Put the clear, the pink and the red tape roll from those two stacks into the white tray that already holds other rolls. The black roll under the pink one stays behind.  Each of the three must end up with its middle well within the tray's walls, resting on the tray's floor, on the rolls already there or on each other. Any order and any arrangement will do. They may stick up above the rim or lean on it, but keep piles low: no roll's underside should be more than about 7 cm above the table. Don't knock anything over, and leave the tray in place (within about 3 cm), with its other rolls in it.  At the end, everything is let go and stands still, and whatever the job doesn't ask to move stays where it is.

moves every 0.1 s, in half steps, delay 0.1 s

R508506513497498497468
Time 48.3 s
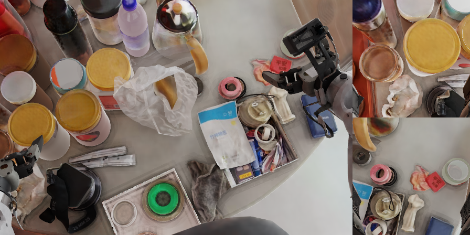C575 R555708339456558568583499555121e588701225 L419705296488559580599499516121e447699176

R517514524494496494469
R528520543487492489480
R533526555481488486500
R542526566479486481500
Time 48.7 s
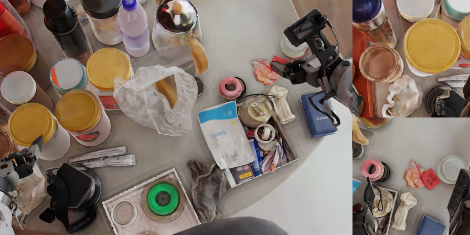C575 R559713345456566561580499559090e591699234 L419705296488559580599499516121e447699176

R544530566476484478500e553438609
R544536566474484475500e550428608
R551544563473484473500
R537546549478488478500
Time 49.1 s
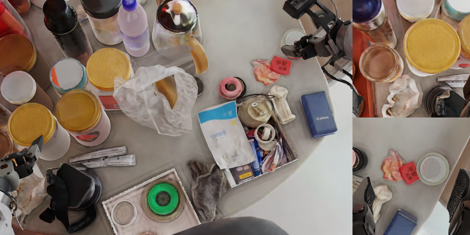C575 R567722357461582542572499569090e599688254 L419705296488559580599499516121e447699176

R525544540484492484500
R512540521488494490500e506460542
R503530509491496495500e515468526
R511518504495498494500
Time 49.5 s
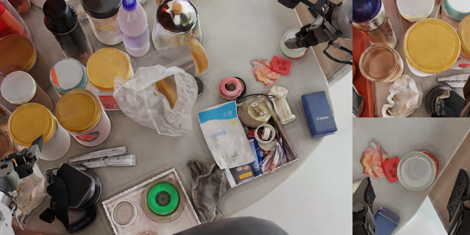C575 R570730363467590530568500574090e598680266 L419705296488559580599499516121e447699176

R506504502
hold
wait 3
R501514498
R501528498
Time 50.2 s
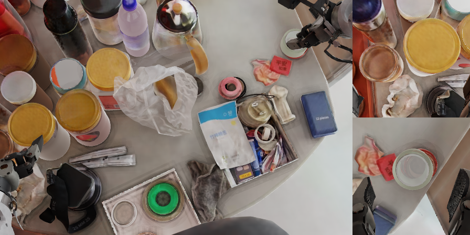C575 R572732364468590529567500574090e599678267 L419705296488559580599499516121e447699176

R504546495
R500552494e503498499
R500552494e502498501
R506546495
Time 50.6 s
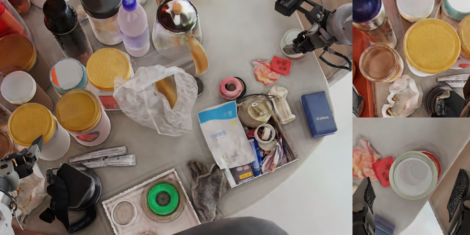C575 R571740363468590529567500574090e598679267 L419705296488559580599499516121e447699176

R503532499
R496524499
R497512501
R498504499
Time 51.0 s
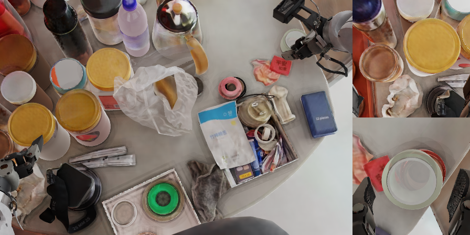C575 R572746363468590529567500574090e598679267 L419705296488559580599499516121e447699176

hold
hold
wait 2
R500500500500498500460
R500500500500498500460
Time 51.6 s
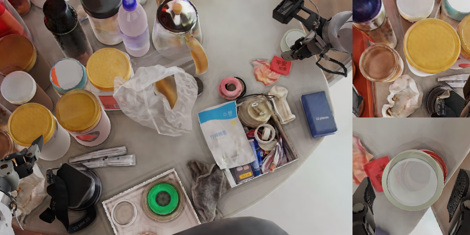C575 R572746363468590529567500574083e598679267 L419705296488559580599499516121e447699176

R501500503501500498470
R501500503501500498477
R500500500500500500477
R498500499500500500477
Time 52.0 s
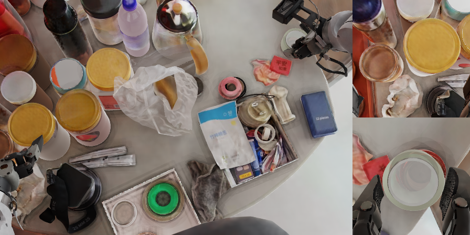C575 R572746363469591529567499574070e598679267 L419705296488559580599499516121e447699176

R498484499
R500468500
R501444503
R502430501
R483420480502492501490
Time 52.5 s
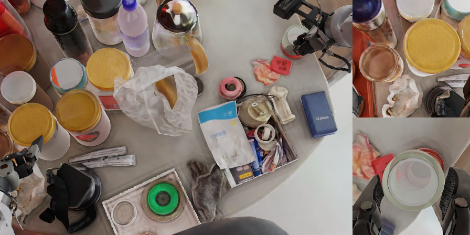C575 R571739363469591528567500574070e600679267 L419705296488559580599499516121e447699176

R467418460502486501490
R445438434502482501490e553486471
R432460416502480501490e560482464
R431488400499474496490
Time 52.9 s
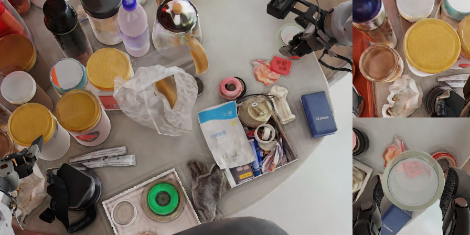C575 R562724353464590526559501580070e606677263 L419705296488559580599499516121e447699176

R426498397499472496490
R421502397499472497490
R420504397500472500490e530480484
R419504399500472500490e530474493
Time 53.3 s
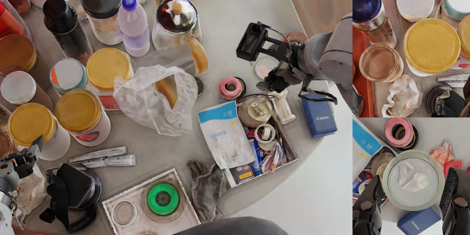C575 R545722332461590519543500590070e612677256 L419705296488559580599499516121e447699176

R430506398499470496490
R421502397498470499490
R417502398500470500490
R415502397500470500490e489500513
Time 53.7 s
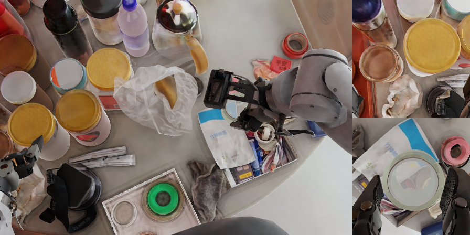C575 R529723312459591510524499597070e614676255 L419705296488559580599499516121e447699176

R415500397499472502490e485498520
R420498403500472500490
R416498402500472500490
R413502399499474502490e453520523
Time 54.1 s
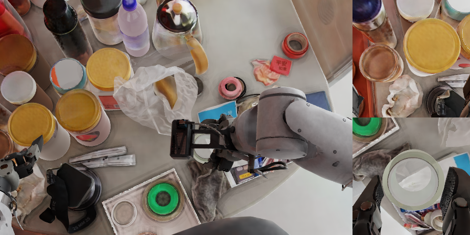C575 R513723292459591502504500600070e609678258 L419705296488559580599499516121e447699176

R413508399499476502490e450516526
R428526416502480501490
R436538425499484502490
R457550444497490501490
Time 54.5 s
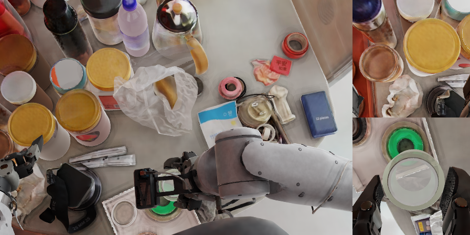C575 R497727274458591497489499599070e600683261 L419705296488559580599499516121e447699176

R472556462497494501490e486504506
R491548482e498492512
R503538499
R503520503
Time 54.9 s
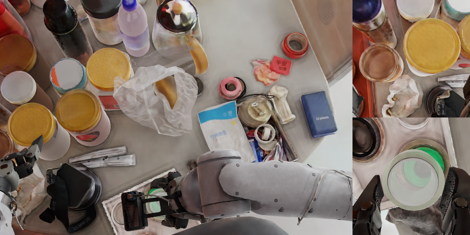C575 R492737267457590494485500599070e596685261 L419705296488559580599499516121e447699176

R503508499
hold
hold
R501510504
R499520508
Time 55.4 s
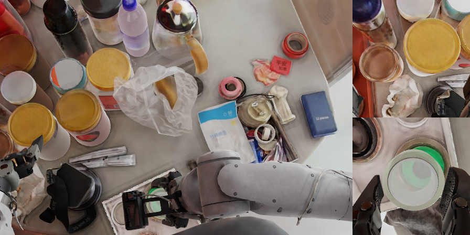C575 R492738267458590494486500599070e596685261 L419705296488559580599499516121e447699176

R501530509
R500534506
R501532503
R500530500
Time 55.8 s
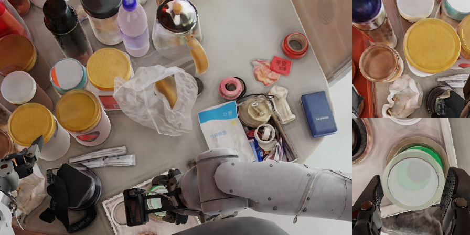C575 R492744269458590494486499599070e596686260 L419705296488559580599499516121e447699176

R501522498
R501516498
R499508497
hold
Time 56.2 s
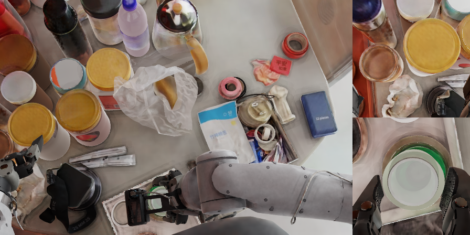C575 R492748269458590494486500599070e596687260 L419705296488559580599499516121e447699176

hold
hold
hold
R500500500500502500514
R500500500500502500512
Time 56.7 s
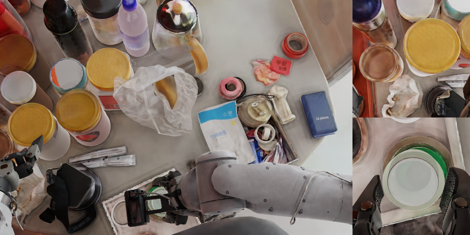C575 R492748269458590494486500599071e596687259 L419705296488559580599499516121e447699176

R500500500500500500509
hold
hold
hold
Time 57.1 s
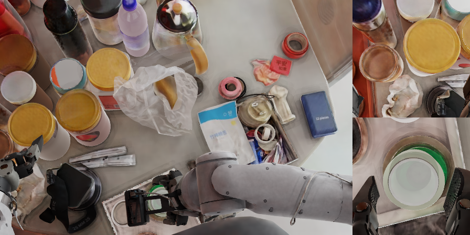C575 R492748269458590494486500599081e596687259 L419705296488559580599499516121e447699176

hold
R500482500
R500464500
R499438504500504500500
R500424506500506500500
R510412528502518501500
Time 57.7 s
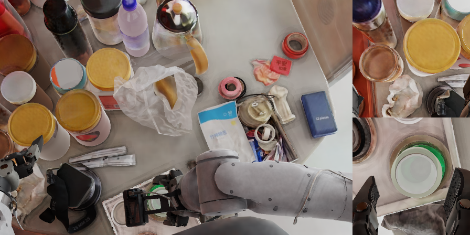C575 R493740268459591494488501599081e596685261 L419705296488559580599499516121e447699176

R523408552501530498500
R541430576501536496500e527454534
R549454591501540496500e536448532
R559478598501540492500
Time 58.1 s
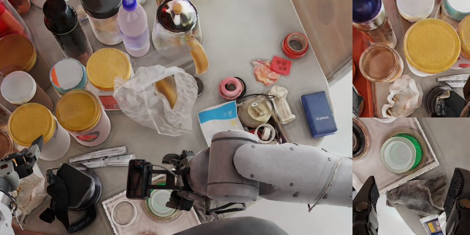C575 R498725278460592502510502599081e599680265 L419705296488559580599499516121e447699176

R558490594500540494500
R556496589500542494500
R554498587498544493500e523466514
R552498586497542495500e520462517
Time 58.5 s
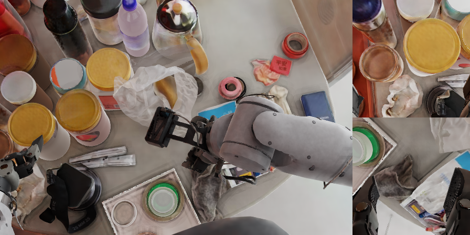C575 R509723297466593512539502592081e604674267 L419705296488559580599499516121e447699176

R557498592500540494500
R561500593500542494500
R560500597497542495500
R560506597497538495500e501476517
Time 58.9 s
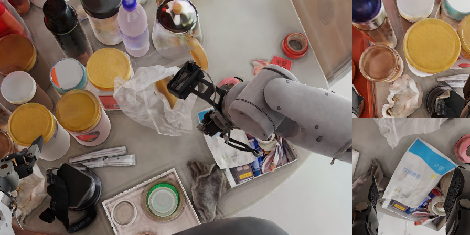C575 R520723315475595520564501576081e606669270 L419705296488559580599499516121e447699176

R558512596499536496500e498476518
R551522577501522496500
R538530558499512497500
R522534530498506499500
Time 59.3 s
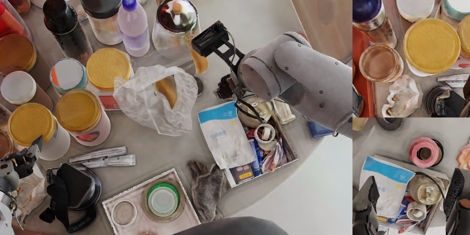C575 R531727332482595524578499562081e606667272 L419705296488559580599499516121e447699176

R508532513
R502522501e501494504
R501510498e501492504
R503498503
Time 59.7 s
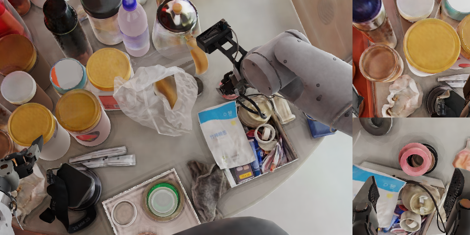C575 R532732335482595523579500561081e605667272 L419705296488559580599499516121e447699176

R503498503
R504498501
R504498501
hold
hold
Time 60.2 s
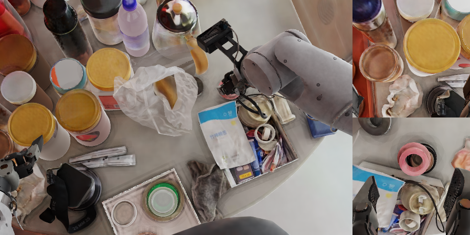C575 R532732335482595524579500561081e605667272 L419705296488559580599499516121e447699176

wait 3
R499512502
R499526504
R497542501
R497552497
R497552495
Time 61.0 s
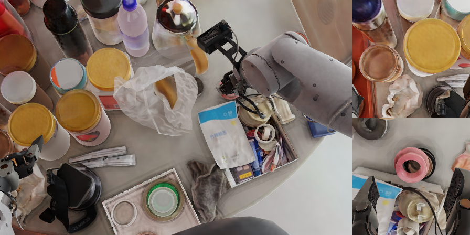C575 R532737336482595525580500560081e604668272 L419705296488559580599499516121e447699176

R500548494
R499536496
R499528496
R497514497
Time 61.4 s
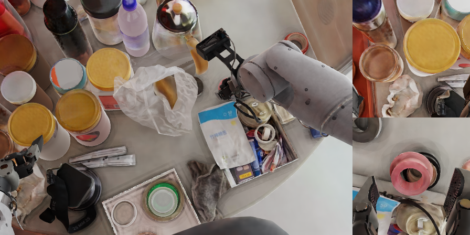C575 R532745336482595524580500560081e603671271 L419705296488559580599499516121e447699176

R497508495
R499504497
R499504497
R499504497
R499504497
R499504497
hold
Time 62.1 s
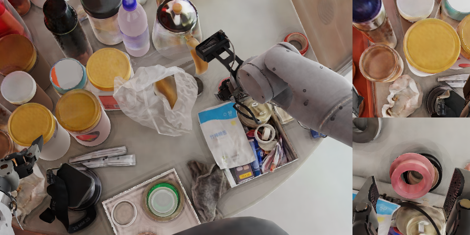C575 R532746336482595524580500561081e602671271 L419705296488559580599499516121e447699176

hold
hold
hold
R500500500500498500460
R500500500500498500460
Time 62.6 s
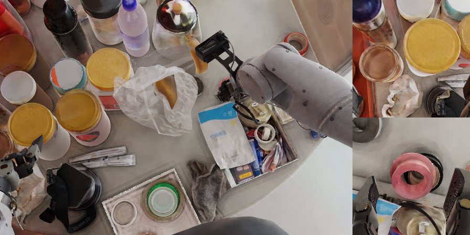C575 R532746335482595524579500561075e602671271 L419705296488559580599499516121e447699176

R500500500500500500468
R502498501500500500479
R502498501500500500479
R500498500500500500479
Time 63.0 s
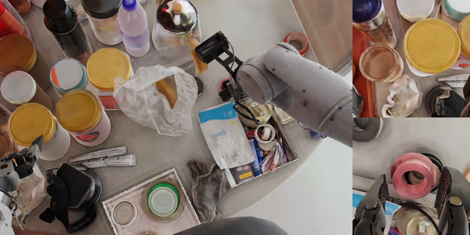C575 R532746335482595523579500561058e603671271 L419705296488559580599499516121e447699176

R501480504
R500462506
R498434508
R496416505502498501490
R481404479502490501490
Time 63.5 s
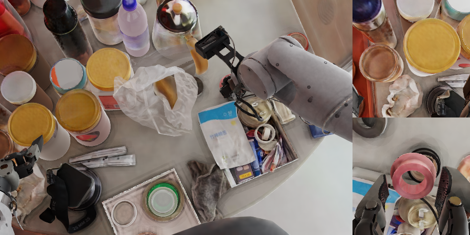C575 R532738335482596522578500562058e604669272 L419705296488559580599499516121e447699176

R467400452502484501490
R442436419501476503490
R427470401501474503490
R418494388500470500490
